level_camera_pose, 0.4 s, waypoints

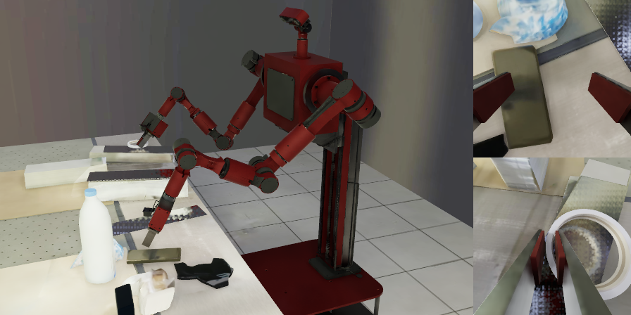R -440 787 2335, -58 76 -30, -46 0 89, 12. L -275 817 1523, -44 89 5, 6 -3 100, 92. Base. Head 0 45. Camera 875, 0 34 94, 100 0 0
R390697834442576470454500589012 L431704631456589505506497600092 B500500500 E500500

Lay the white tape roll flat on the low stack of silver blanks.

R390697834442576470454500589000 L436708620456589494487500599092
